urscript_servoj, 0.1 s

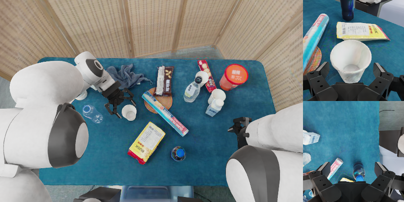R joints 1 -41 0 -154 0 113 46, 328 -244 305, 0 1 -100, -100 1 0, 85. L joints -2 40 8 -104 -40 94 113, 478 155 62, -52 -63 -57, -77 64 0, 85. Camera 244 13 849, 36 3 -93, 11 -99 1
servoj([0.0168, -0.7133, -0.0060, -2.6901, 0.0071, 1.9734, 0.7987]) # right
rq_move(0) # right
servoj([-0.0336, 0.6936, 0.1480, -1.8226, -0.6979, 1.6455, 1.9800]) # left
rq_move(0) # left

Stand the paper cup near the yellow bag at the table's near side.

servoj([-0.0461, 0.7114, 0.1387, -1.8381, -0.7044, 1.6828, 1.9893]) # left
